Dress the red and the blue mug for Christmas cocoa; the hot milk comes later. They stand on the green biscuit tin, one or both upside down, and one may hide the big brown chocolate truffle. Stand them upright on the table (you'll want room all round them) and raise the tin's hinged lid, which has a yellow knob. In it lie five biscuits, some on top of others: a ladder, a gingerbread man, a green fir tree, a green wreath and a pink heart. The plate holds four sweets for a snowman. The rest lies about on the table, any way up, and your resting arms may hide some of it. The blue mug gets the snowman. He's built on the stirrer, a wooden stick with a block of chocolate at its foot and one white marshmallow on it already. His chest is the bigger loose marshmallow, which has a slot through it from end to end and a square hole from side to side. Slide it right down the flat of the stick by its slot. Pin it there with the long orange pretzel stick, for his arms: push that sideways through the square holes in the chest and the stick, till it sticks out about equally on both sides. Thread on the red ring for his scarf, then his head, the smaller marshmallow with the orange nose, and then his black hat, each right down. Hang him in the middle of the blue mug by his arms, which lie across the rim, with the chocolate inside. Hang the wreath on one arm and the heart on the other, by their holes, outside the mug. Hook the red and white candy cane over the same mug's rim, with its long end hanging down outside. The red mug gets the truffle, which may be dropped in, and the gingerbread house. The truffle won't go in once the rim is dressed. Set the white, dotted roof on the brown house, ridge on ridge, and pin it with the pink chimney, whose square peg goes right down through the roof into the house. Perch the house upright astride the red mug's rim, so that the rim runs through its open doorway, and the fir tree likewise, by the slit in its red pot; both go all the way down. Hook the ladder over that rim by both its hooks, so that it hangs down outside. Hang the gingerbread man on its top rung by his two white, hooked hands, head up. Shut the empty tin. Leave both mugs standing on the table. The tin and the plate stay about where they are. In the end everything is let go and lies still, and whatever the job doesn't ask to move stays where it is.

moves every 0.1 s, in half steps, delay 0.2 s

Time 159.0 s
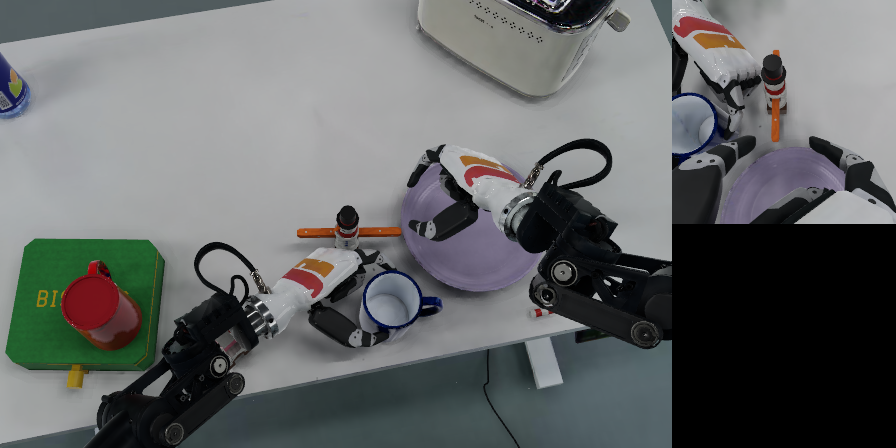C568 R521703338435576499498500600046e602641275 L512721311584547472533497594071e428682242

L500502500500500500505
hold
hold
hold
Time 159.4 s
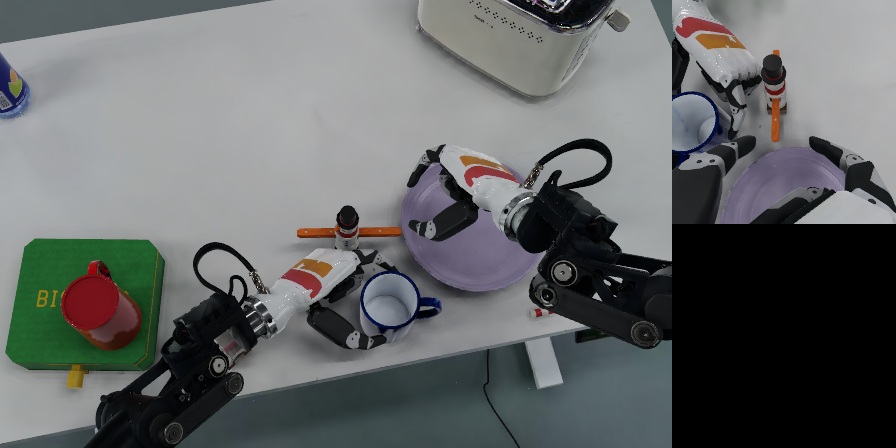C568 R521703338435576499498500600046e602641275 L512722311583547472533498594079e427682242

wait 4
L491484502500500500508
L480468506500500500508
L465452513500496500506
L455444514
L457450512
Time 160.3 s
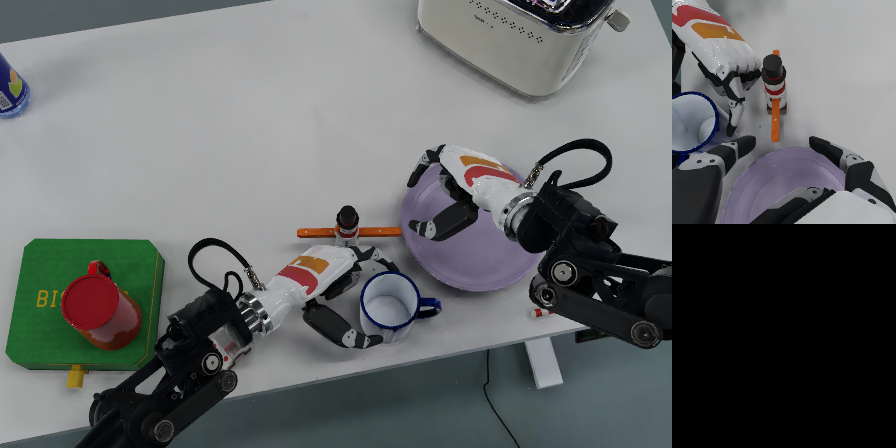C568 R521703338435576499498500600046e602641276 L510718311584547472533498594083e425681242

Re495482505 L447460508502490502496
Re495480505 L436464506502482502500
L449480500500486502500
L449482500500486502493
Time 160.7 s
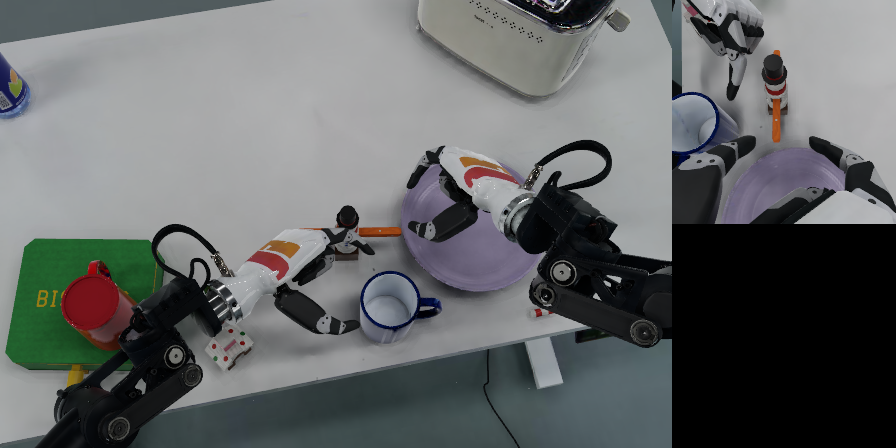C568 R521703337434576499499500600046e602640276 L501708313585547476528498596083e417677240

L441472501500484500493
L453482501500488500500
L451486499500488502491
Re495482505 L443474499500484500491
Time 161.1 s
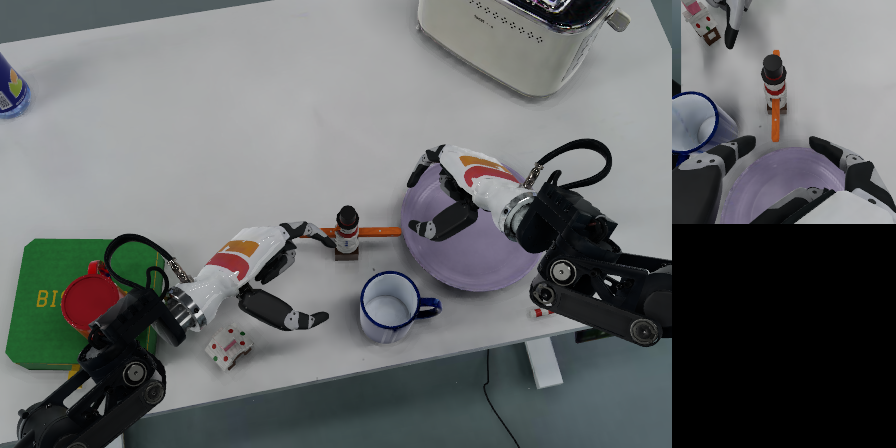C568 R521703338435576499498500600046e601639276 L491703313587547484519498598079e410676234

R473510495e476492518 L440474503500482500488
R447520492 L449482500500486502491
R436526485 L457484500500488502500
R459520490 L469488500500492500500
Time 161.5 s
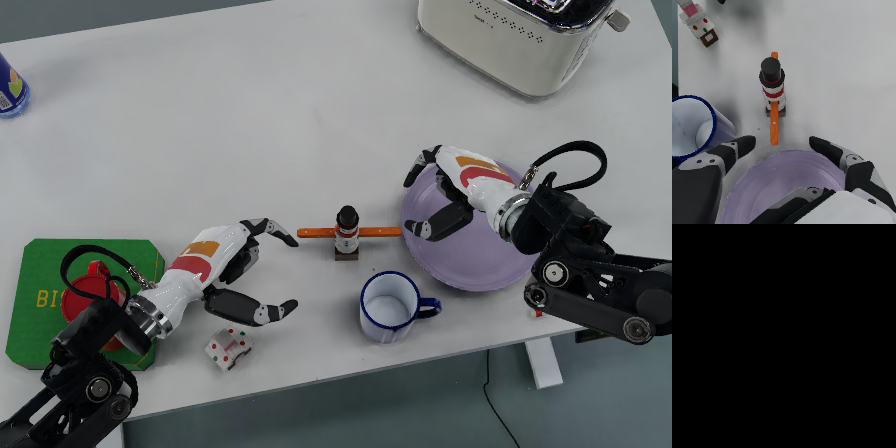C568 R518704337434576500499500600046e599638278 L482699313588547493509498600064e404674229

R473522493 L472490499500492500491
R478524496 L467486500500492500491
R479524494e473500513 L467486500500492500500
R482518497e477494512 L471488501500492502500
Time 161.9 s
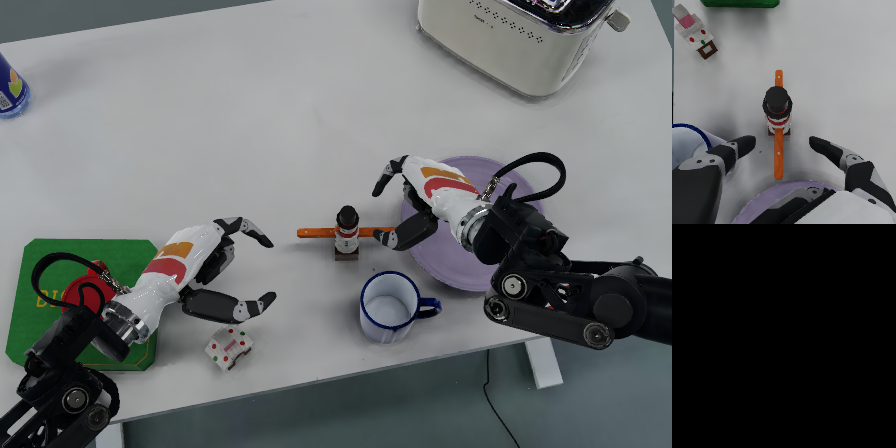C568 R510707336434575499498500600046e593641281 L476696313588547498503498600054e401672225

R486512499 L478490500500494502500
R488510500 L482492500500494500500e496502487
R490510498 L485494501e498504489
R493510497 L490498498
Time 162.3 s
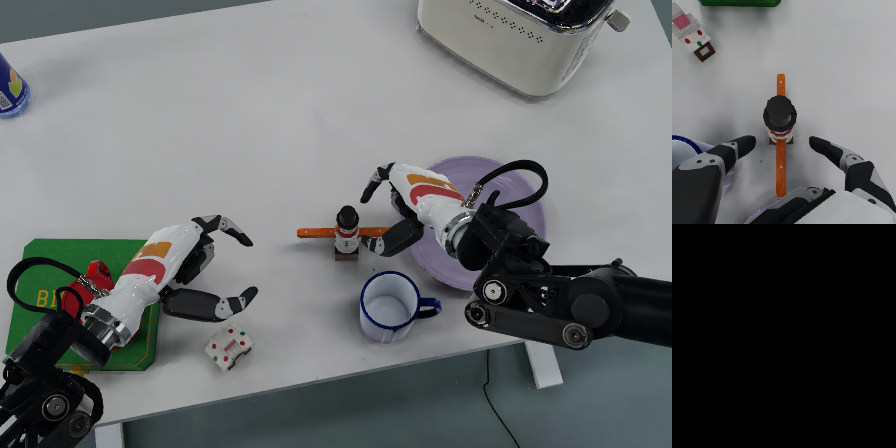C568 R507710335434576499498500600046e589642283 L471693313588548502499498600052e399670223

R494510497 L490496500500496500500
R494510499 L488494500
R494510499 L488494500
R496508499 L492496500
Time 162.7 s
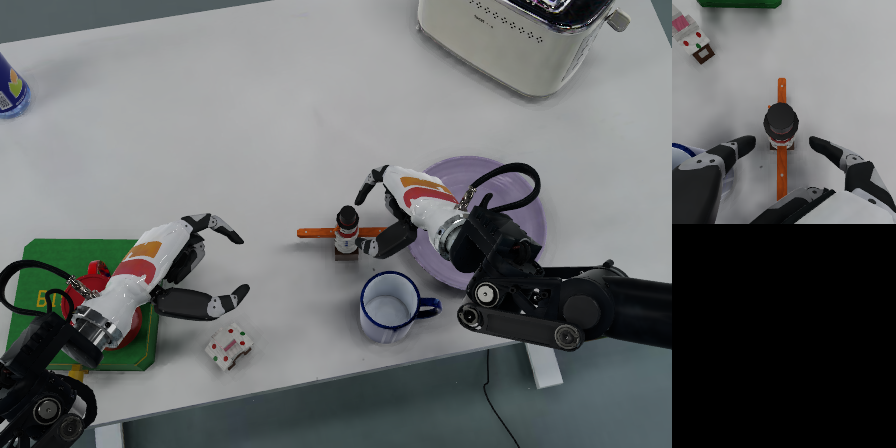C568 R505711335434575499498500600046e587643283 L469693313588547504496498600052e399670222

R500506498e493492505 L496498499
R502506498e493490503
hold
hold
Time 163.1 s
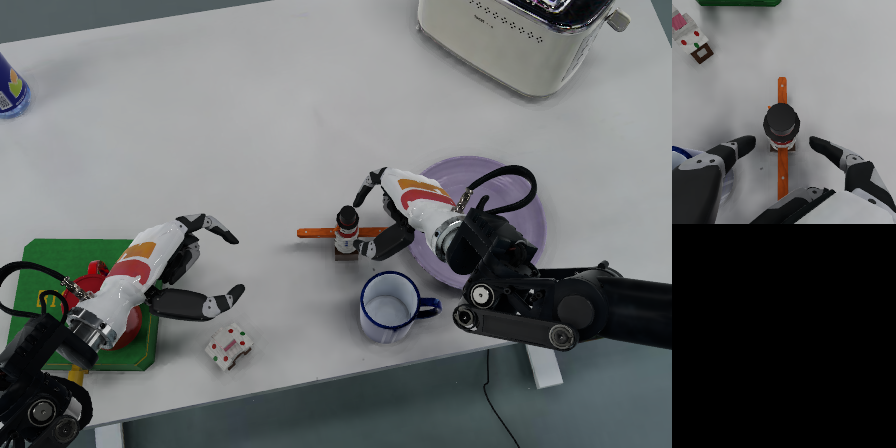C568 R505712335434576499499500600046e586643284 L468692313588547505496498600052e398670221

hold
hold
hold
hold
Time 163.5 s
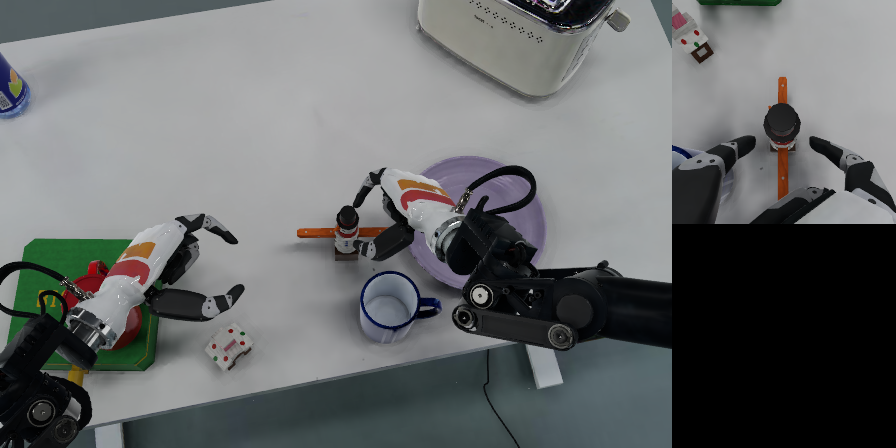C568 R505713335435576499498500600046e586642284 L468692313588547505496498600052e398670221

R494512501
R492522500
R492526498
R494522499
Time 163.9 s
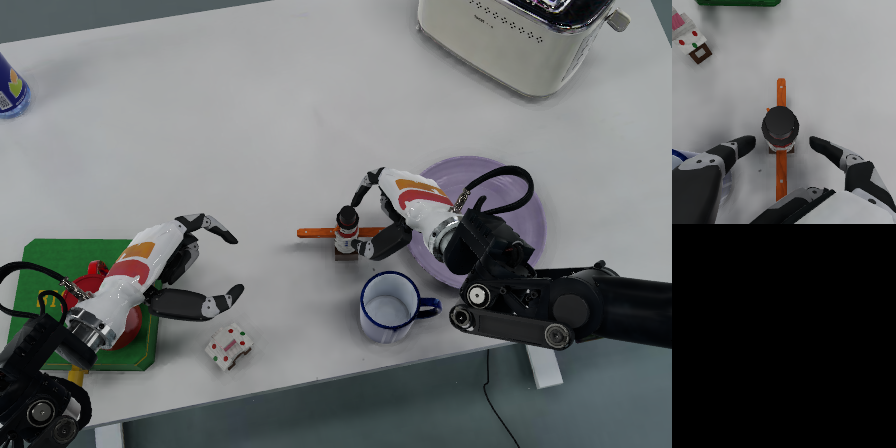C568 R504713335434575499498500600046e585643284 L467692313588547505496498600052e398670221

R494520501
R498512500
R498512500500500500492
R496514499500500500492
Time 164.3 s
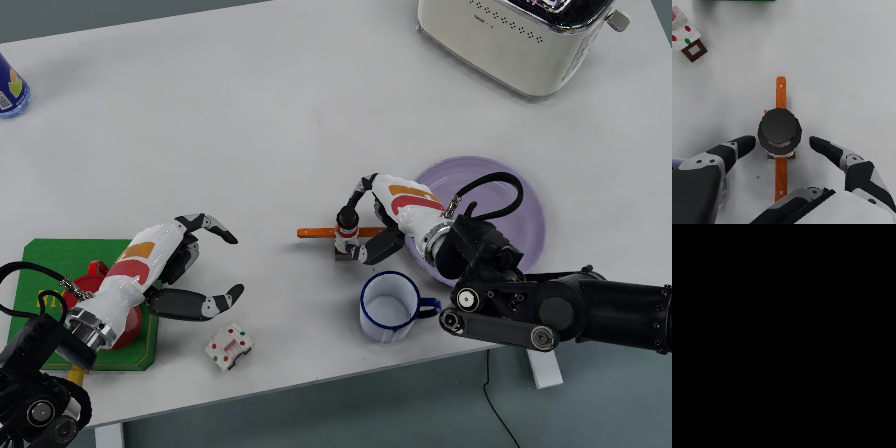C568 R502717335434575499498500600046e583646285 L467692313588547505496498600052e398670221

R496516499
R498512500
R500508500500500500492
R500504498500500500492
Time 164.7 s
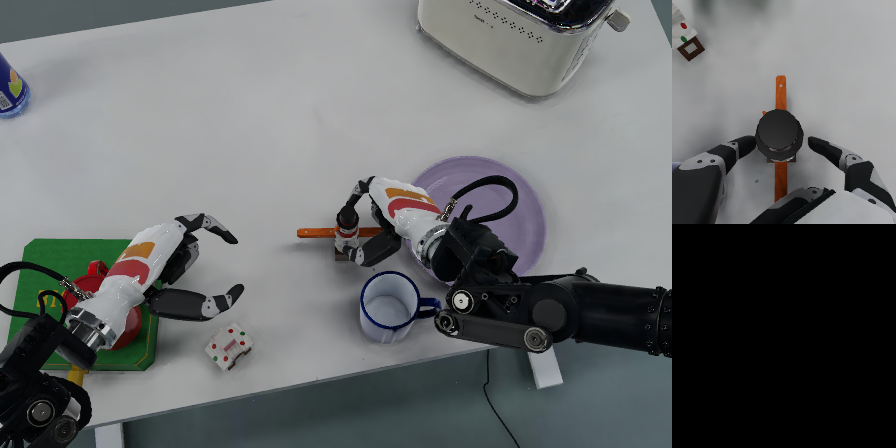C568 R502719335434575499498500600044e582647285 L467692313588547505496498600052e398670221

R502502498500500500465
R500502498500500500469
R500502498500500500475
R502502500500500500475
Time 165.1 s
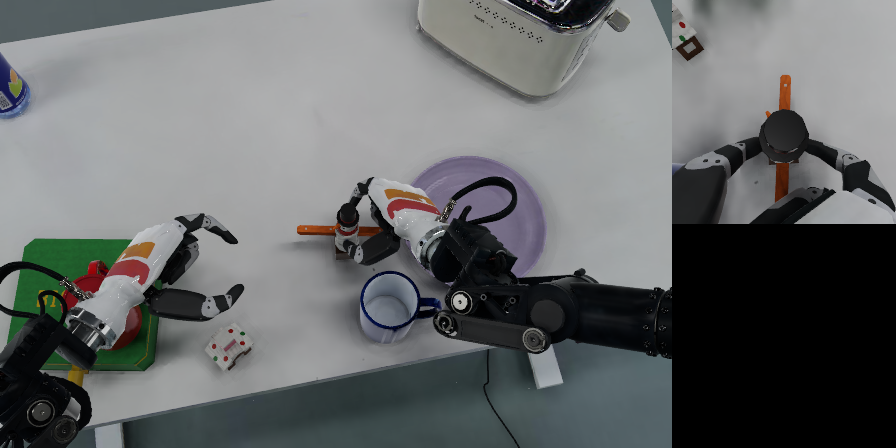C568 R501720335434575499498500600030e582647285 L467692313588547505496498600052e398670221

R500502500500500500475
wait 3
R502470500500494500490
R502438498500486500490
R503398507502478500490
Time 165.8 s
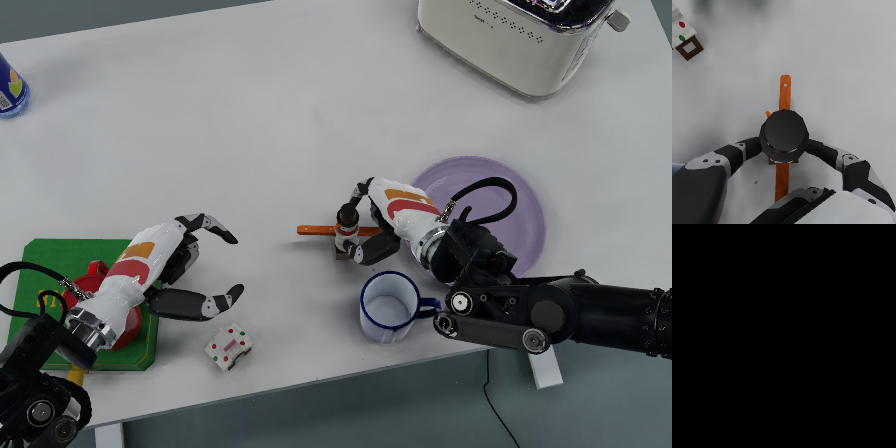C568 R501719335434575498497500600030e582646285 L467692313588547505496498600052e398670221

R500378508502474500490
R509380498504468503490
R516390483506464503490
R527430465504466503490
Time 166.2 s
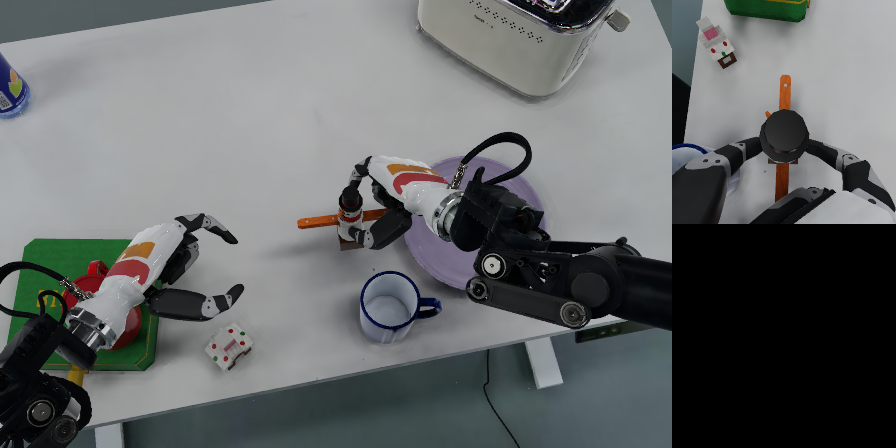C568 R502702333436576486480502598030e588636283 L467692313588547505496498600052e398670221

R532458451504468503490
R526482458500476500490
R526490460502480500490
R525494456502478500490
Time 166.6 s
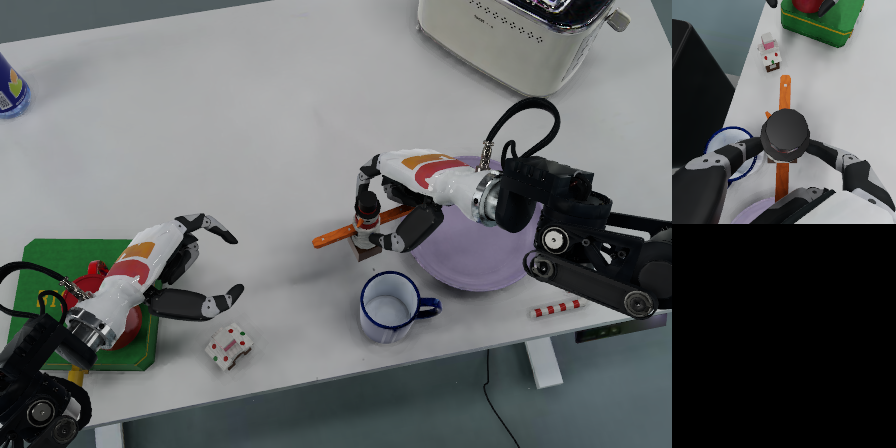C568 R507691325441575471457501590030e597628278 L467692313588547505496498600052e398670221

R525498458500480500490
R521498467500484500490e524506482
R512498482500492502490e516508489
R507502487500494502490
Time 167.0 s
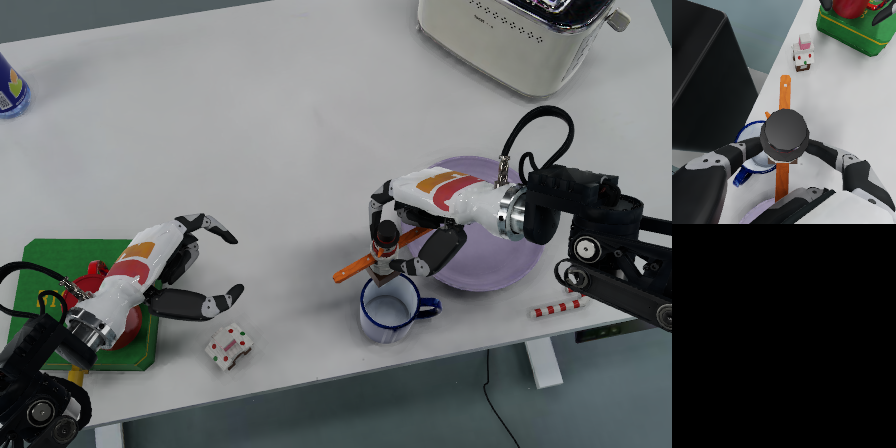C568 R512690317446576463444500583030e602627275 L467692313588547505496498600052e398670221

R507506487502494500490
R507510485500494500490
R506508489500494502490
R506506491
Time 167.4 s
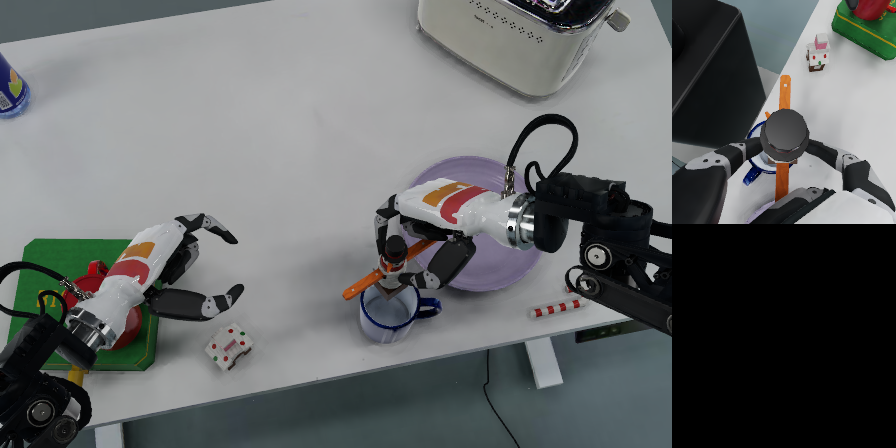C568 R514692314448576461440500580030e604628273 L467692313588547505496498600052e398670221

R507506493502496500490
R506506491
R504506491500496500490
R503502494
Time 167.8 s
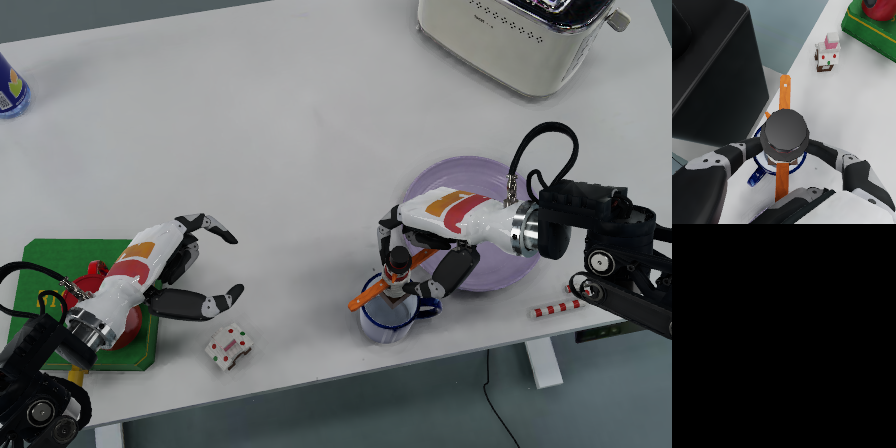C568 R515694311449576459438500578030e605628273 L467692313588547505496498600052e398670221

R500498500
R500496502
R500496502
hold
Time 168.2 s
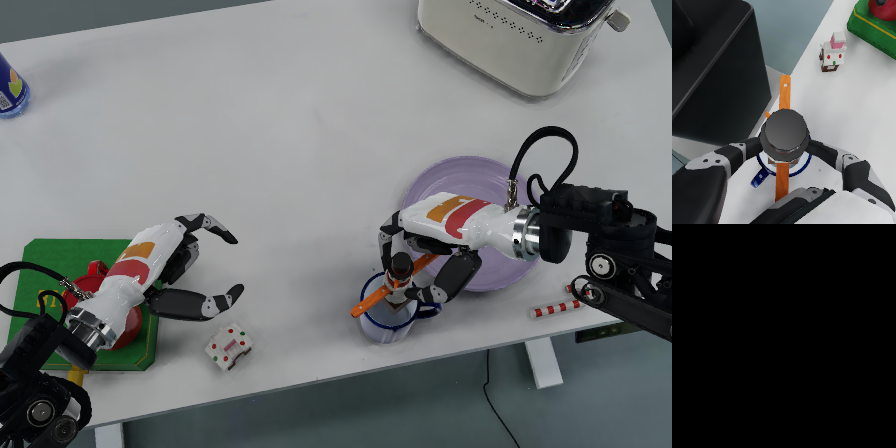C568 R515694310450576458436500577030e605629273 L467692313588547505496498600052e398670221

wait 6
R498502498504498503490
R499506496506494503490
R499520494
R500532498
R498536498
R499536496
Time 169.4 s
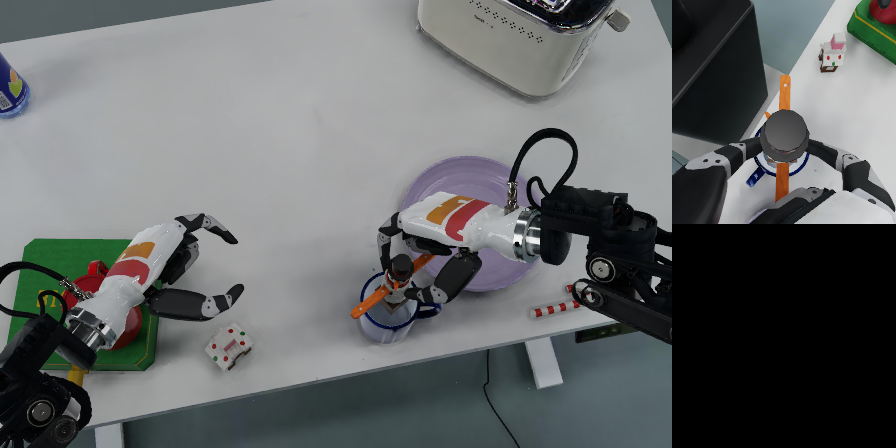C568 R515696310449576459434497575030e605630273 L467692313588547505496498600052e398670221

R499536496
R501536496
R501534496
R499530496
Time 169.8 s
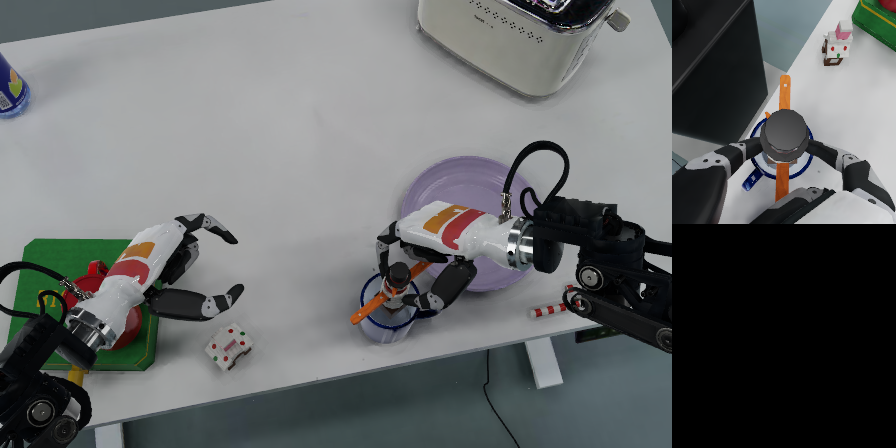C568 R515702310449576459434497575030e604633274 L467692313588547505496498600052e398670221

R499524496
R498520498
R498518498
R499518496
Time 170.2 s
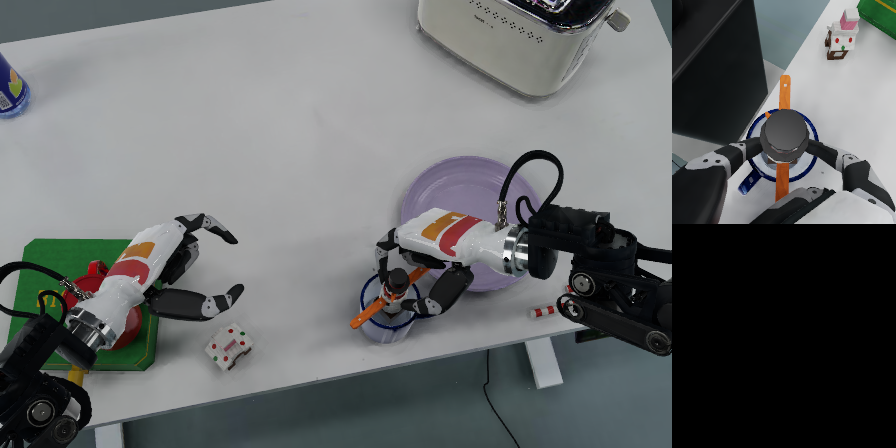C568 R515707310449576459435497576030e603635275 L467692313588547505496498600052e398670221

R499520496
R501514496
R499512496
R498510498
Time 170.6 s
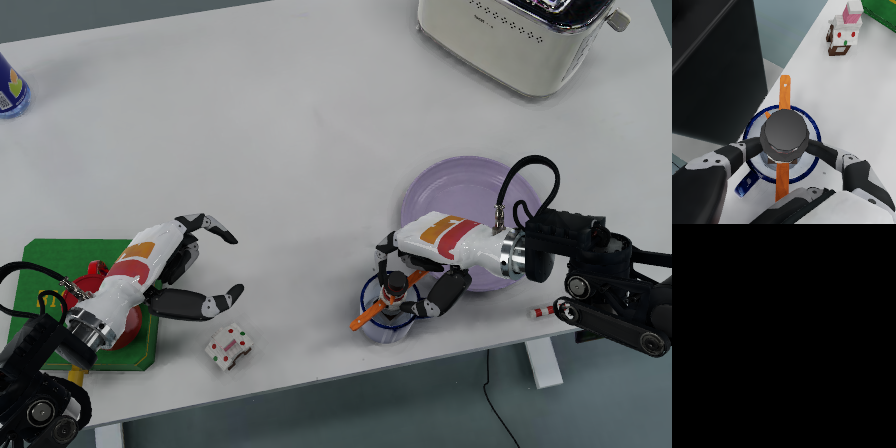C568 R515710310449576459435497576030e602637276 L467692313588547505496498600052e398670221

R498508498
R500506498
R499504496500500500516
R499504496500500500516
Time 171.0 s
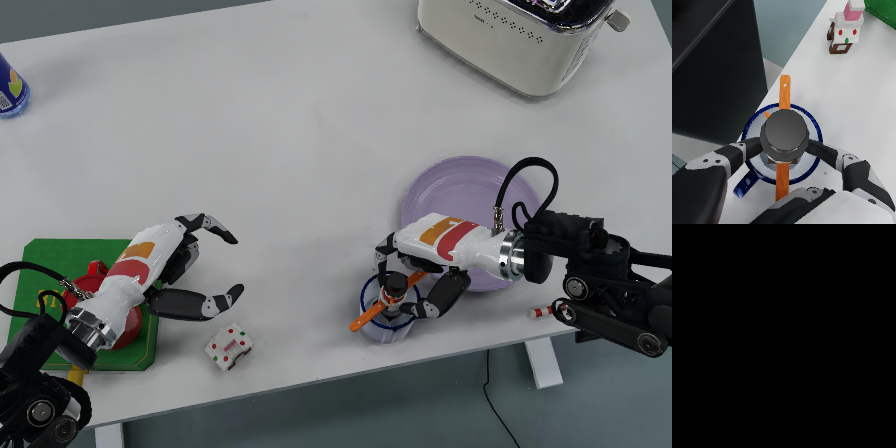C568 R515711311449576459435497576030e602637276 L467692313588547505496498600052e398670221

R499504496500500500515
R501504496500500500505
R501504496
hold
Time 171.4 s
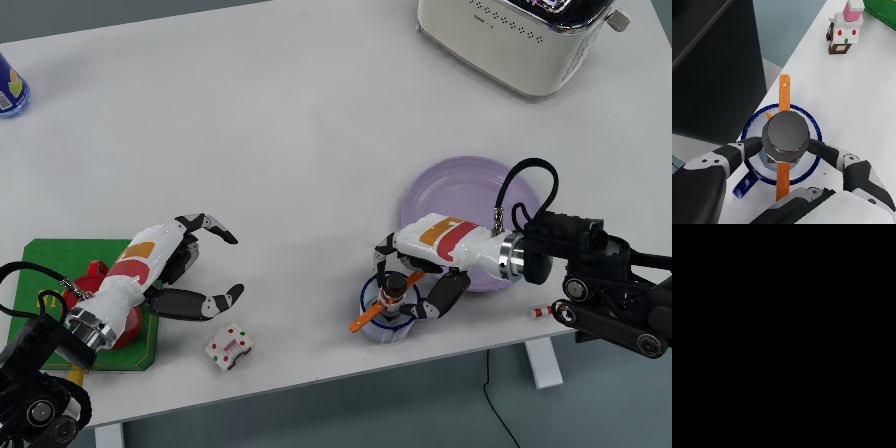C568 R515711310449576459435497576033e602638276 L467692313588547505496498600052e398670221

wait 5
L507490487488496487500
L515480474476494477500
R505486507500500500513 L519480467472496474500
R512474513500500500513 L516480469473496472500
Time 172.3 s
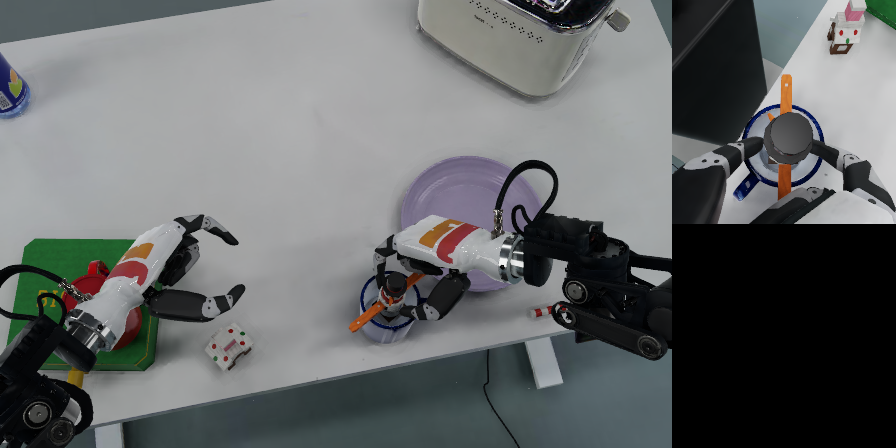C568 R515711310449576459435497576034e602637276 L468690312591542504494504600052e398670220

R522452525500502500509 L516484472474496475500
R528438532502502498500 L515488474476496477500
R524446531 L509490483483498482500
R539468518506510491500 L509490483481498480500
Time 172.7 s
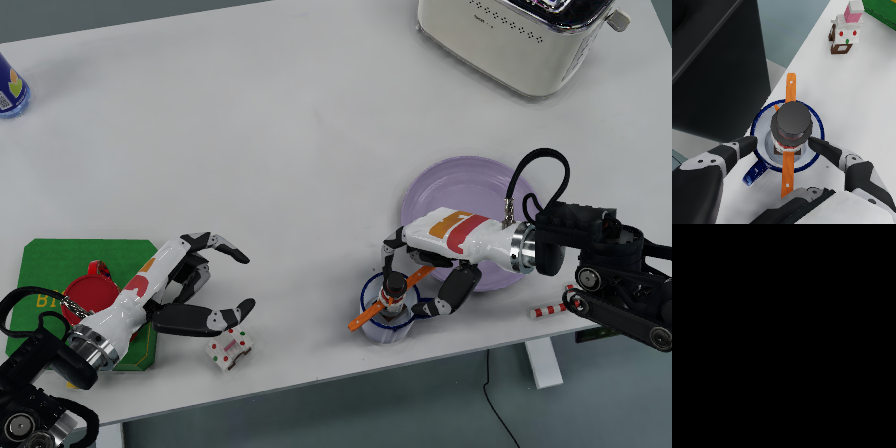C568 R518706312450576458435499576043e604634274 L472686306597524500494524597052e397671217

R558484507505518483500 L512488480476496475500
R567496501506520479496 L514490480474496475493
R567508499507518477500 L513492484476496477493
R567518499507518477500 L514492489476496475500
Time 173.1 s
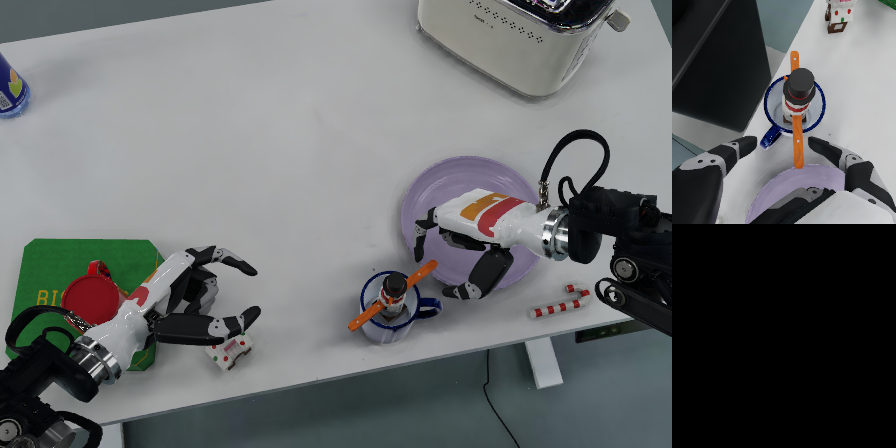C568 R528701315454582465441502581044e609629269 L474683302600507500497540592051e397671216

R565522499507520477500 L515492487473496472500e496494499
R539512499505512487500 L510496492483496482500e491486502
R537514499504510489494e513506484 L505494497486496487500
R551524500505516483494e516508483 L509492494480496478500
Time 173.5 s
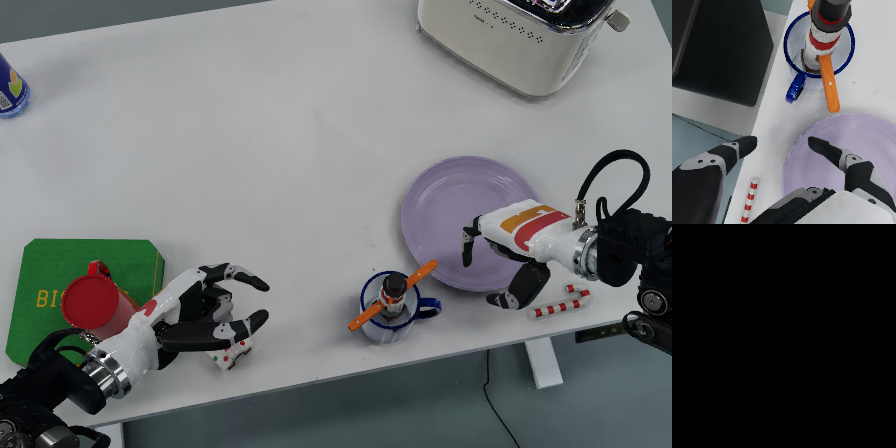C568 R541706314464589473453508588044e613626264 L477682299599489503503555583046e398672215

R539520497502514488500 L507496493485498483500
R537522497502512488500 L509498494483498484500e495490503
R551532500505514483500 L511494494478496479500e493488505
R542528496503512486500 L504494499487496485500
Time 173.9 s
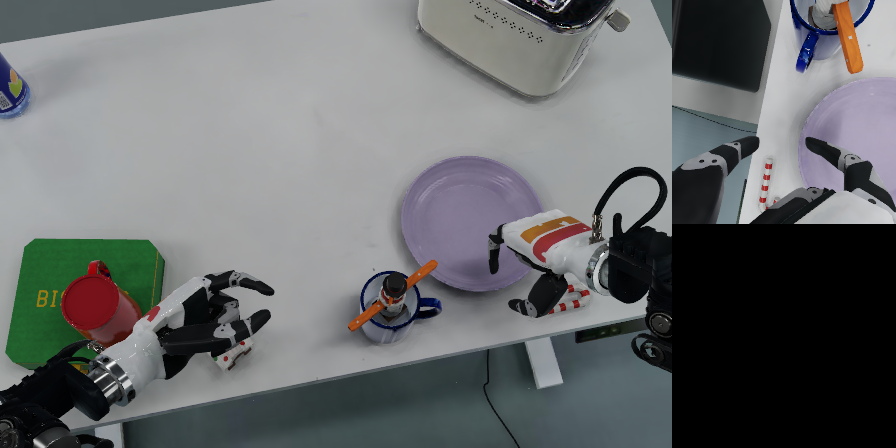C568 R549710314471593478462509592039e615627261 L479681298597478507509564576046e398672214

R537530497503512486496 L505498497488498487500
R541536500505512485500 L507500497487498485500
R538538495503510486500 L506500499487498485500e497494506
R525526497500508492500 L504500499490498490500e493488507
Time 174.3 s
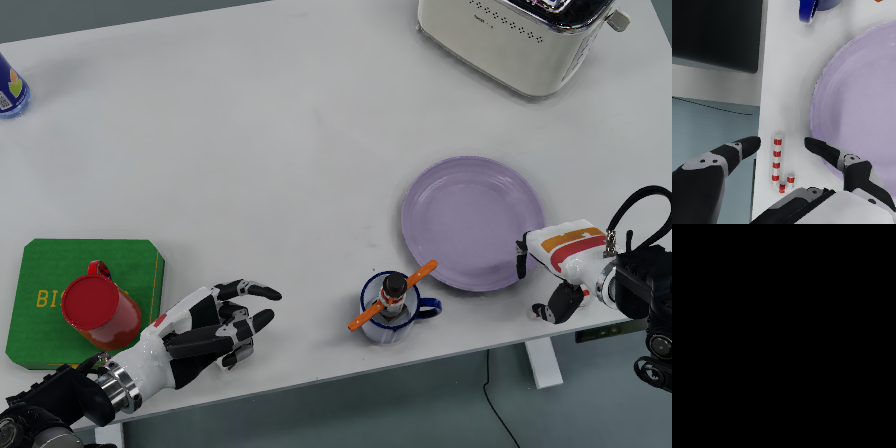C568 R559716314480597484472510595036e616628261 L480680297594467512516571569046e397671215

R515522499501506494500 L500496502493498495500
R512522500503504496500 L504498501491498492500
R511522498501502496500 L506500499491500492500
R508518500 L504500499493500493500
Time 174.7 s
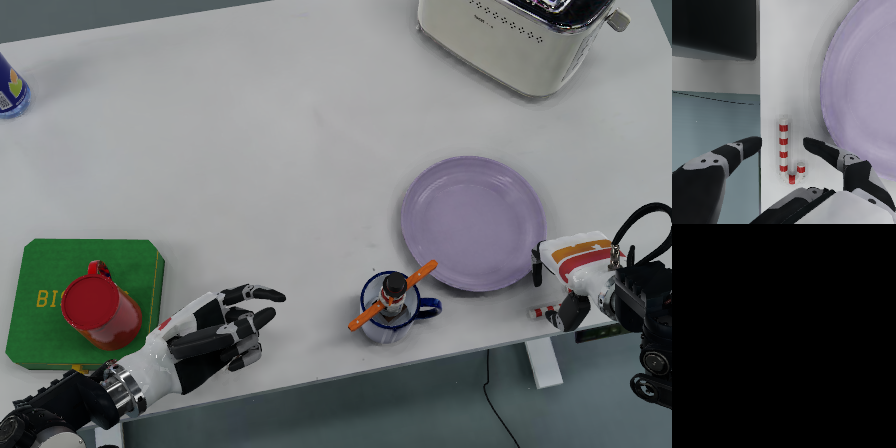C568 R564722313486598486477510597035e616630262 L481679297591461516520574564046e397670215

R506514501500502498500 L502500500493498493500e495490505
R506512501 L502502498495498495500e493488505
R504510503500502498500 L500498502498500498500
R504510503 L502498500496500497500
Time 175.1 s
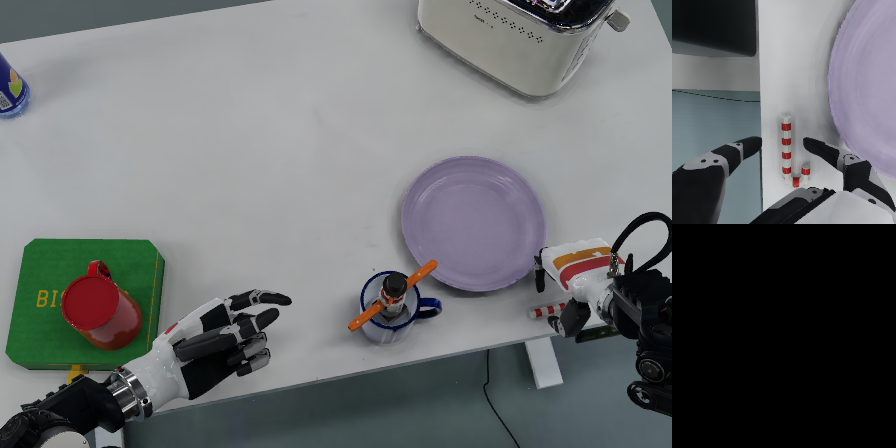C568 R565725312487598486479511597035e615631263 L482679297588457519524576560046e397670215

R504510503500502498500 L502502500494500497500
R504508503
R502504502
Re495494507
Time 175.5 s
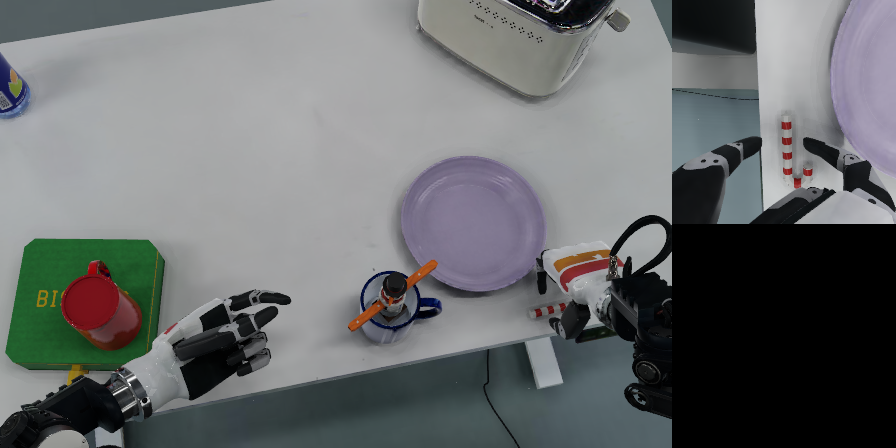C568 R566727312489598486480511597035e615632263 L482679297587456520526577558046e396670216

Re495494507
R497496506
R497496506
R497498504
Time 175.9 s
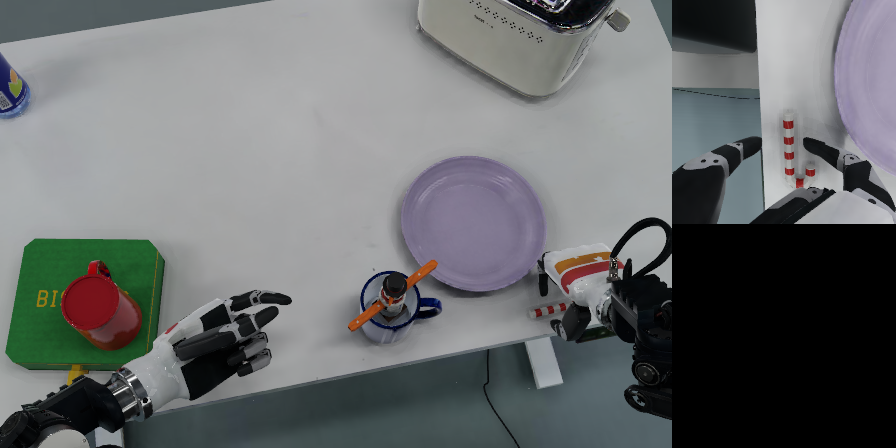C568 R567728312489598486480512597035e614632264 L482679297587456520526577558046e396670216

R497498504
R497498504
hold
hold
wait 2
